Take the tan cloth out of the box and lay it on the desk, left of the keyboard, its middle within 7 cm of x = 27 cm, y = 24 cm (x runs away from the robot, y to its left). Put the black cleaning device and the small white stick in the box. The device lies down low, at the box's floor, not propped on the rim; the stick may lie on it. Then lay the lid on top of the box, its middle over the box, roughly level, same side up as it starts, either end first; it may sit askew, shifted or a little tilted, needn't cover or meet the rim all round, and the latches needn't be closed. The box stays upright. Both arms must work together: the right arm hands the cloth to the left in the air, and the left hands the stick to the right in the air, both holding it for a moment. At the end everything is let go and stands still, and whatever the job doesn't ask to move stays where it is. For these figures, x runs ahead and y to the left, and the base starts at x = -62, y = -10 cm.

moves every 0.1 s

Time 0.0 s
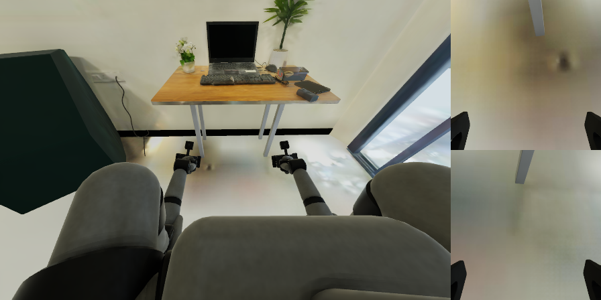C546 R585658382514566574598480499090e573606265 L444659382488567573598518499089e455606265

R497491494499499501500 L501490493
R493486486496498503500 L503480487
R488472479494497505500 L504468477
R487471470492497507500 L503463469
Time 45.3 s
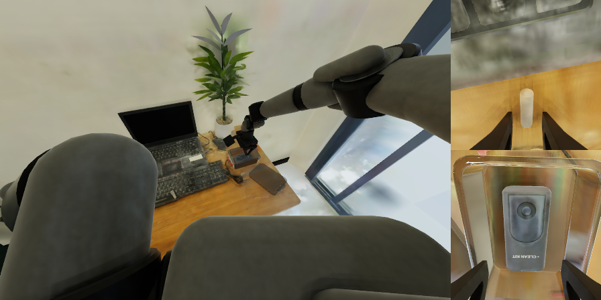C545 R523622368500600500465500594055e556518304 L374640355482598497516500401018e417560277

L502503501500499499482
L502503499499500499492
L501502499
L501502499
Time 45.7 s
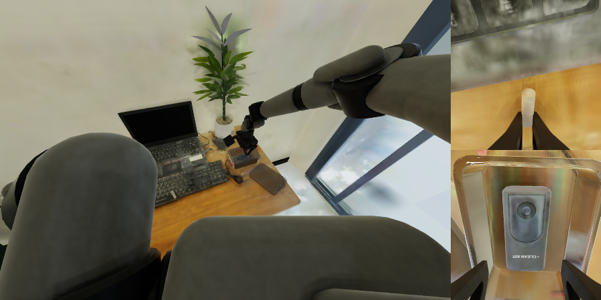C545 R523622368500600500465500594055e556518304 L374640356483598498516501401007e417560278

L501502499
hold
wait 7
R498497499499501502474 L503490501
R496494498497502504474 L506479502
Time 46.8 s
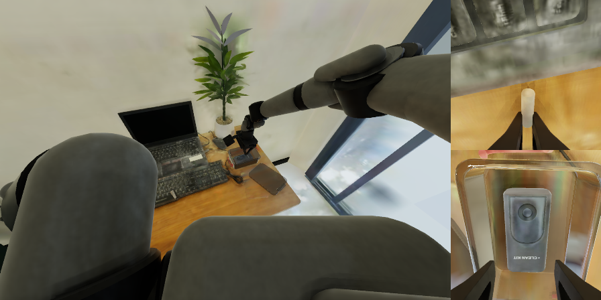C545 R523622367499600499466501594037e556518304 L376639356484599497515499401007e416559277

R495493498495503506485 L509469504501499500500
R495495498495503508500 L508464502500497500500
R496497498495503508500 L509466501500498499500
R497497498494504508500 L518474499500496493500
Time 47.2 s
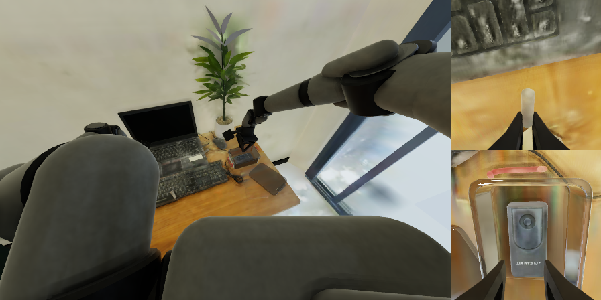C545 R520618367489599492470504595029e559517304 L382627357488599496517499402007e413554273

R494498496492505509500 L526479497500494489500
R494500496493504508500 L523485498500495490500
R494500495492504509500 L524490496499494489500
R493498494491504511500 L529493495499492485500e497487497
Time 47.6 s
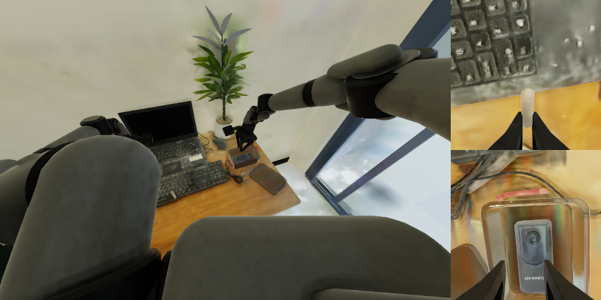C545 R516615365476595483474511596029e561519304 L394622356506600495524493403007e411550271

R496499497494503507500 L521495497499495490500e498487499
R497500497494504507500 L519493499500494491500
R492498495492505510500 L524488502502492487500
R495500496493504508500 L520491501502494490500
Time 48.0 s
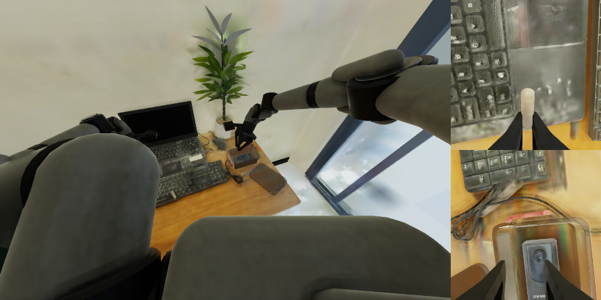C545 R514613364464590476478517596029e563521305 L406619354524597494529487405007e410547270

R497501496493504508500 L520494499500494491500
R493498495492504510500 L527495497499492487500
R495499496494503508500 L522496499500495490500
R496500497494504507500 L519495499501494491500e498492497
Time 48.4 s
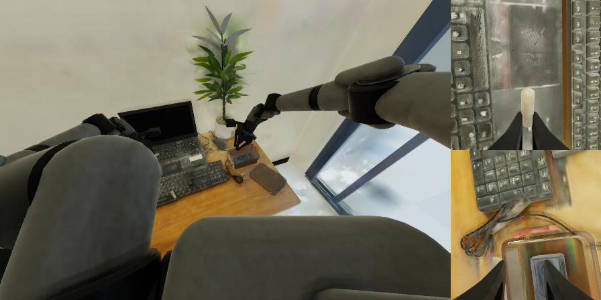C545 R511611362453583470480523595029e565523305 L416617353540591495533480408007e409546269

R493498496492505510500 L525493499501492487500e497491496
R495500497493504508500 L520495498500494490500
R497501496493504508500 L519495500500494491500
R493498495492505510500 L526494499500492487500
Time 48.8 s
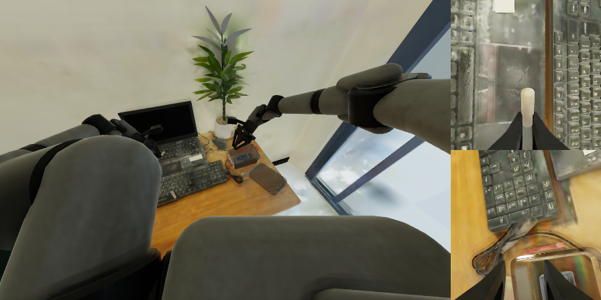C545 R508609361442574465483530594029e567526306 L427614352556583498536474410007e409544267

R495499496494503507500 L522496498500494490500
R496500496494503507500 L520498498499494491500
R492498495492504510500 L525494499499492488500
R495500496493504508500 L521496499500494490500
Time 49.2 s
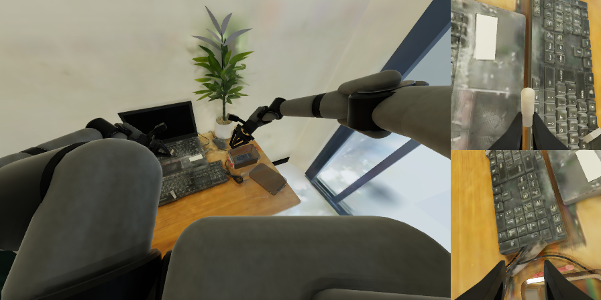C545 R505606359432563462483537591029e569528306 L438612351570571502536466413007e408544266

R497502496493504508500e509514500 L520498497499494491500
R494498496492505510500 L526495498499492488500
R497501495493504507500 L521497498499494490500
R495503493492503507500 L520499497499494490500
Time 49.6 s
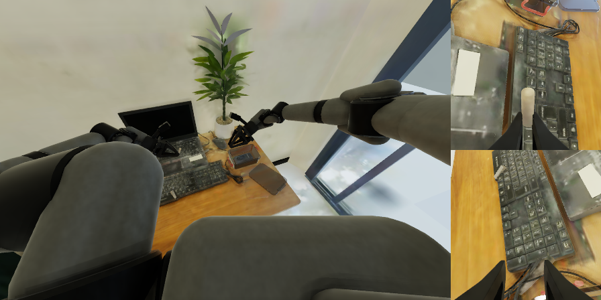C545 R503604359424551461483543589029e572532306 L448609351580559507537460416007e407544264

R492498495491504510500 L526498497499492487500
R494499496493504507500 L522499496499495490500
R496501495493504507500 L522500496499495490500
R493498495492505510500 L527496498499493488500
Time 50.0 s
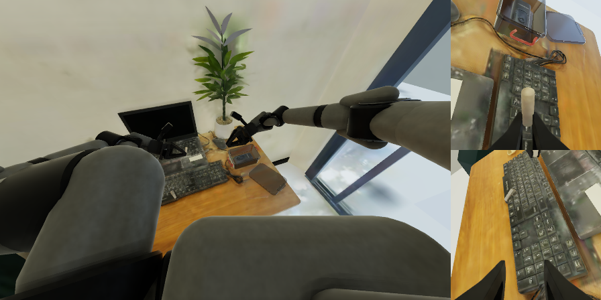C545 R500601358416538461482549585029e573535306 L458607350589544513535453419007e407545263

R494501495493503508500 L523498497499495490500
R495502494493503507500 L522500496498494490500
R493497496492505509500 L527496499499492487500
R494499496493504507500 L523499496499495490500
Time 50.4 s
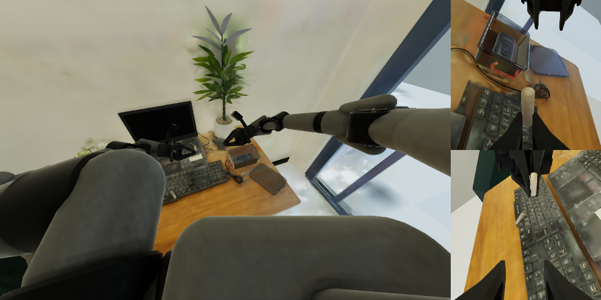C545 R497599356411524462480555581029e575538305 L469605349594528519532446422007e407548261

R495502496493504507500 L522501496498495490500
R494499496493504508500 L523497499499493489500
R495500495493503508500 L526497497499494489500
R496502496494503506500 L520501497498495491500
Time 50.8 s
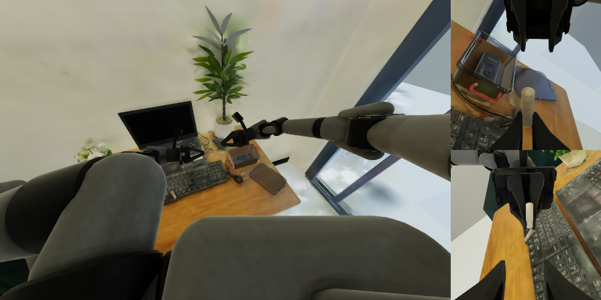C545 R495597355407512465478559577029e576541305 L477603348596515525529441424007e407551260

R497501497495503505500 L516500499498496493500
R497501498496502504500 L515499499499497494500
R498502499497502503500 L512500499499497495500
R498503499498502502500e505510498 L510501500499497496500
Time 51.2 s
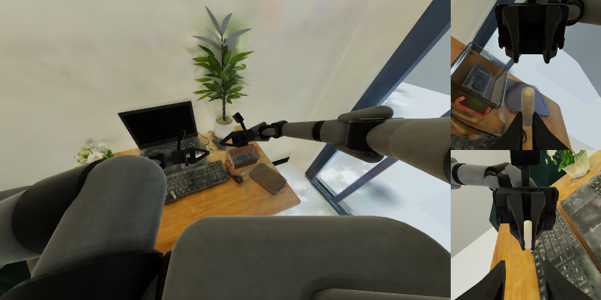C545 R494596355406505467476562575029e577543304 L483602347596506528526438426007e408554260

R499504498e505509498 L507502500499498498500
R500506498498501501500 L506501500499498498500
R500508498 L506501500499497497500
R499506498497501501500 L508501499499497496500
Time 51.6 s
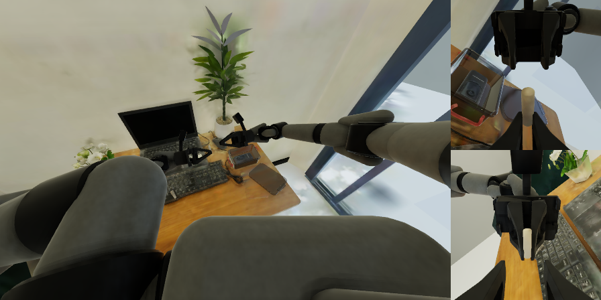C545 R493596354406502467476563574029e578545304 L485601347595502530524437426007e408556259

R499504498498501502500 L508502499498498497500
R499504499 L505502500
R499505499 L502502501
R500504500 L500503501
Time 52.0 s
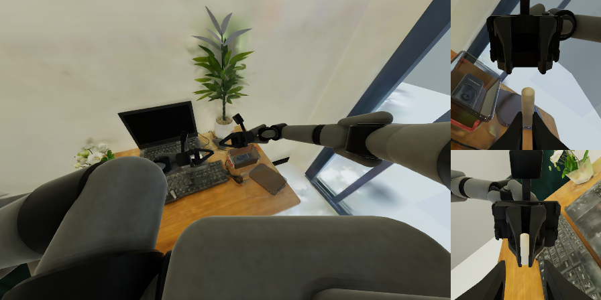C545 R493596354405500468475563573029e578546304 L487601347595500530523436427007e409557259

R500504500 L500503500
R500504500 L500503500
R499503500 L500503500
R499502500 L500503500
L500502500
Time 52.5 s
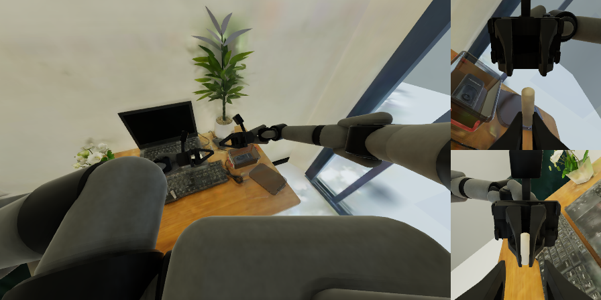C545 R493596354405500468475564573029e578546304 L487601347595500531524436427007e409557259

L500502500
hold
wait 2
R492502496
R485503494
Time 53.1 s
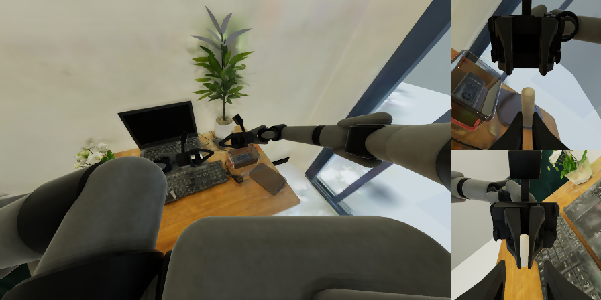C545 R492596354405500469476563574029e578546304 L487601347595500531524436427007e409557259

R485503494
R486503493
R487503494
R488503494
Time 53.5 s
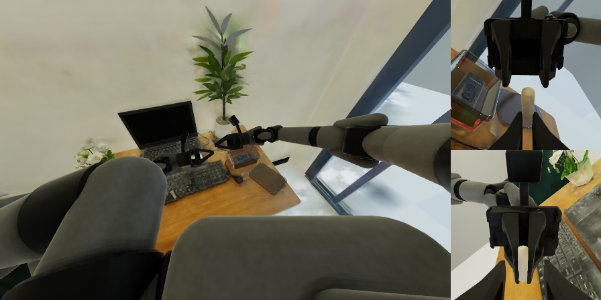C545 R488597352405500469476563574029e577547304 L487601347595500531524436427007e409557259

R489502495
R491502495
R491502496
R490503496
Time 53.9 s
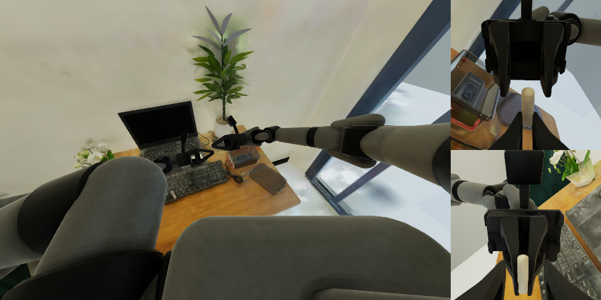C545 R485597351405500469476563574029e577547304 L487601347595500531524436427007e409557259

R491502496
R494502496
R497502497
R499503499500500499476
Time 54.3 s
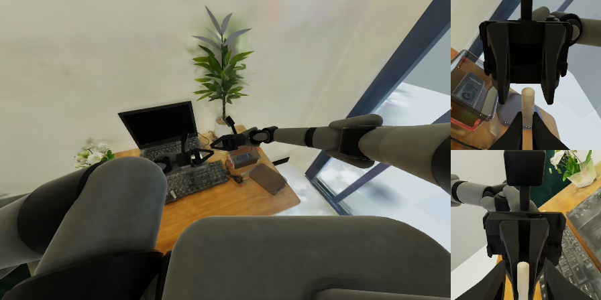C545 R483597351405500469476563573023e576548304 L487601347595500531524436427007e409557259

R499503499500500499476
R499502498500500499488
R499502499
R499502499
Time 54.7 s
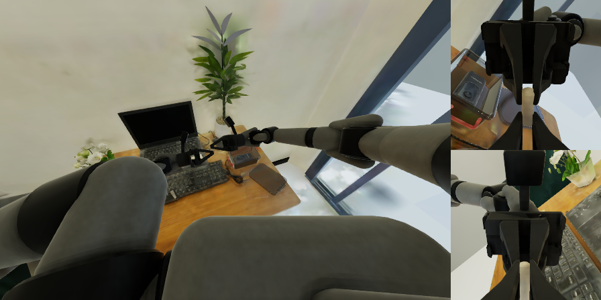C545 R483597350405500469476564573008e576548304 L487602347595501531525435428007e409557259

R500502499
R499502499
R499502499
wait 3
L500501500501500500528
L500501500501500500528
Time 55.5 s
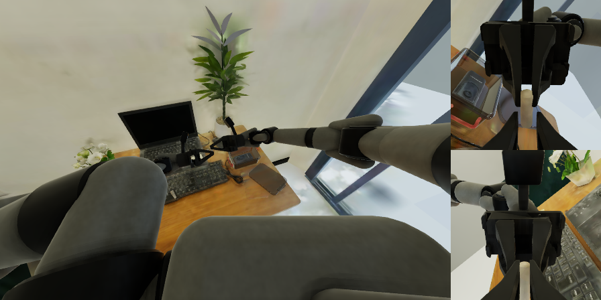C545 R483597350405501469476564573008e576548304 L487602347595501531525435428023e409557259

L500501500500500500520
R502500501
R502500501
R502500501
hold
R511501504 L499501499
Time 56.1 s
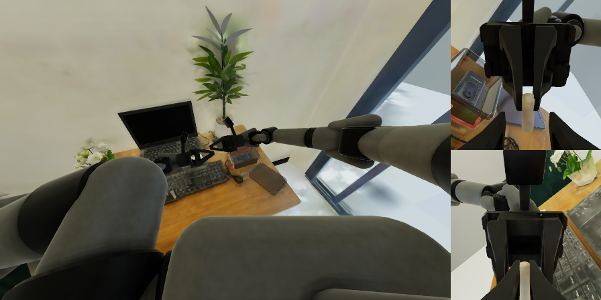C545 R482597350405500468476564573007e576547304 L487602347595501531525435428033e409557259

R522502508500500499500 L498501499
R529506512503502492500 L497500499
R531511515506503484500 L497500498
R525512514507503481500 L497500498500499500500
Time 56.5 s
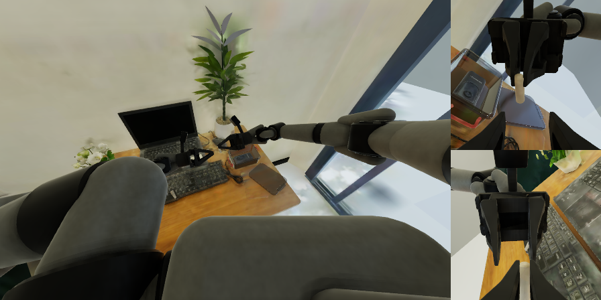C545 R492600354405513471485563576008e578543304 L486601347595501532525436428033e408556259

R519511511507502481500 L497500497
R517511509507502480500 L496501497
R518511510507502480500 L495501497500499500500
R518510511508502481500e503484498 L495501497
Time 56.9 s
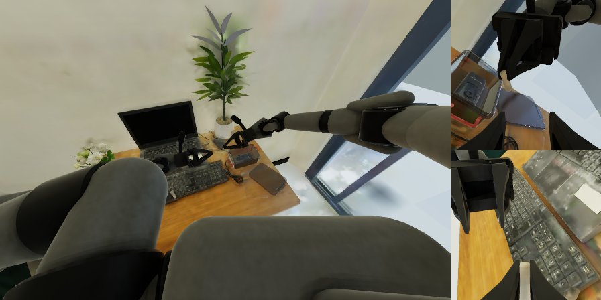C545 R498604357412540475503557582008e579535303 L485601346595501533525436427033e408554258

R518511510508502481500e502486498 L495501496500499500500
R518511510507503481500 L495501496
R519511511507503480500 L495500496499499500500
R518511510507502480500 L494501496
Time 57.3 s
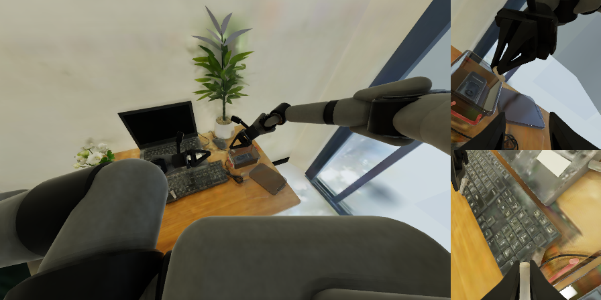C545 R506609361425564484521546586008e578529303 L483600345594501534526436428033e407552258

R517511510507501481500 L495501495499499500500
R513510509508501481500 L494501495
R514510509508502481500 L494501495499498500500
R516510509507502480500 L493502495
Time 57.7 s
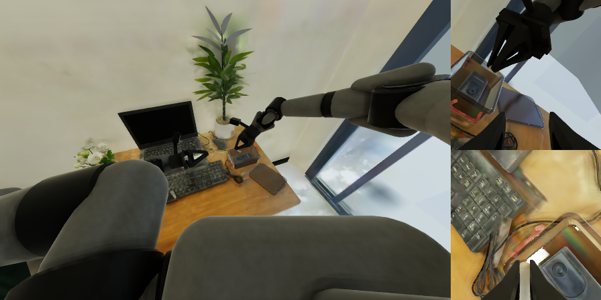C545 R512614364444583493534531589008e574525303 L481599344594501535528436428033e406548257

R515510510507501481500 L494502494
R513510510507501481500 L494502495499499500500
R517510511507502481500 L494501495
R517513510507502481500e487505505 L495501495
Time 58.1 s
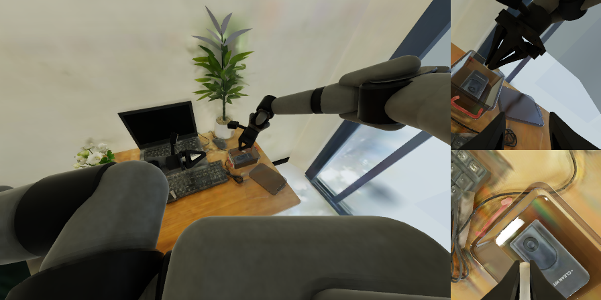C545 R518618367468595501542513590008e569523305 L479599342593501536529436429033e406545257

R515515510507501481500e487509505 L495502495500499499500
R508524507505501488500 L495501495
R503534502502500494500 L496502495499499500500
R502533500 L496502496
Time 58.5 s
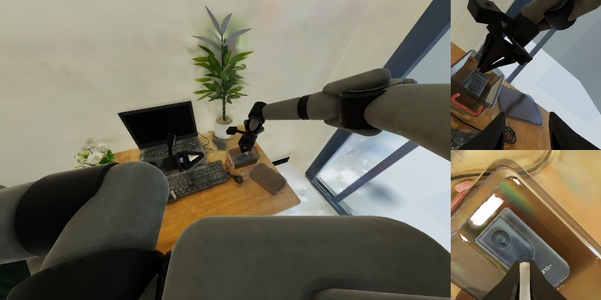C545 R522627370483598507544501590008e565528307 L477598341593500537529436429033e405542256

R502528500 L496501497
R499515500 L495501497499499500500
R499507500 L496501496
R500502501501500500523 L497501496
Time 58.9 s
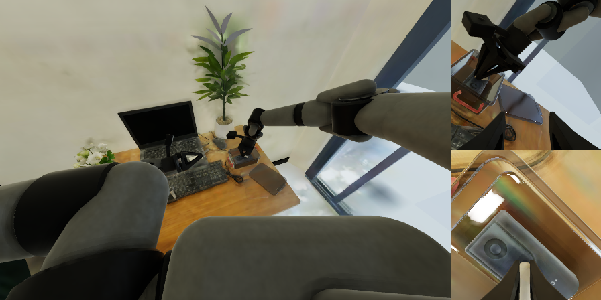C545 R522632370483598507544501590011e564532307 L475598340592501538530436429033e405540256

R500501501501500500523 L497501497500499500500
R501494500501500500516 L497501498
R503487499 L497501498
R503483499 L498502498
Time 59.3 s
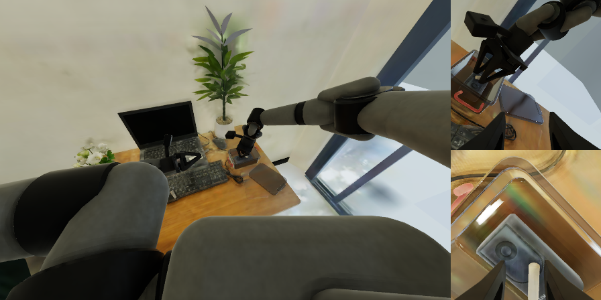C545 R520629369482598508543501590029e564530307 L475598340592501539530436429033e405538256

R508483502 L498502498
R507487501 L499501498
R504490500 L499502498
R504492500 L499502498
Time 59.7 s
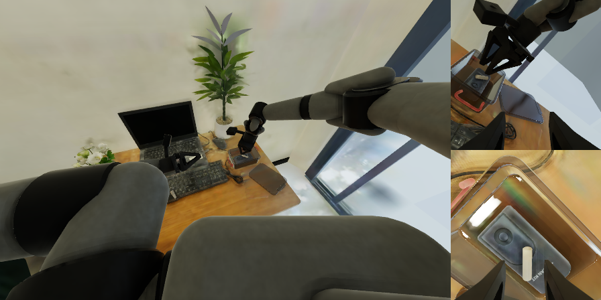C545 R522625369483598509543500590029e566527306 L474598339592501539530436429033e405538256

R504493499 L499501498
R504493499 L499502499
R504492499 L499501499
R504494499
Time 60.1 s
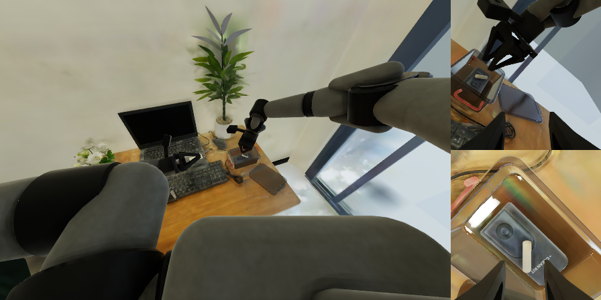C545 R522622369483598509543499590029e567525306 L474598339592501539530436429033e405538256

R504497499
R503500499
R503500499
R502500499
R502500499
hold
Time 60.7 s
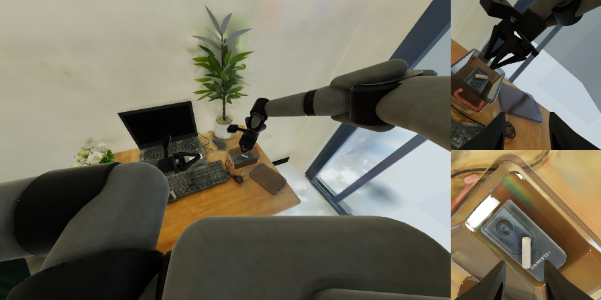C545 R523621369483598509544499590029e567524305 L474598339592501539530436429033e405537256

hold
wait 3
R508502492499500500540
R515503483499499500540
R523504478500499499538
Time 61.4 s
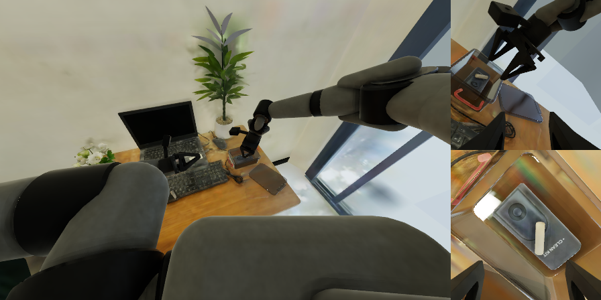C545 R526622363483598506543502590067e571522304 L474598339592501539530436429033e405537256

R526504478502500499518
R524503479502500500508
R524502478
R525502478501499500500
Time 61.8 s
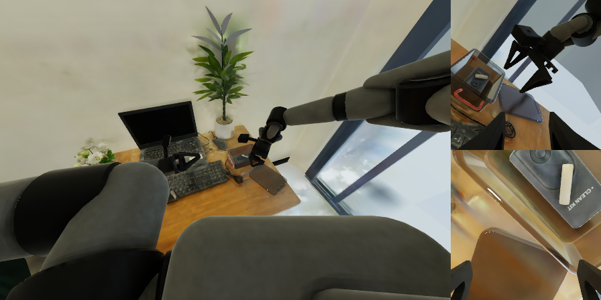C545 R535623353484599506542501591080e580519299 L474598339592501539530436429033e405537256

R526502476
R517502487
R516505488502499500500e517502489
R518509484
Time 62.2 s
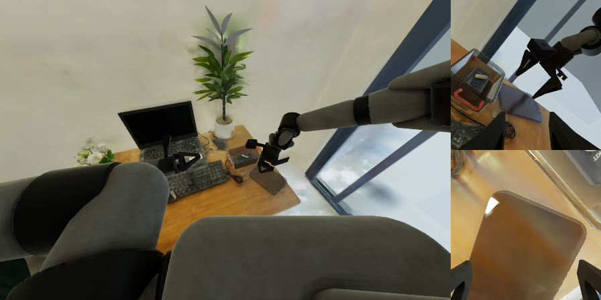C545 R543624345484598506540501592080e587517294 L474598339592501539530436429033e405537256

R522513477
R517512485
R506515496
R499519503
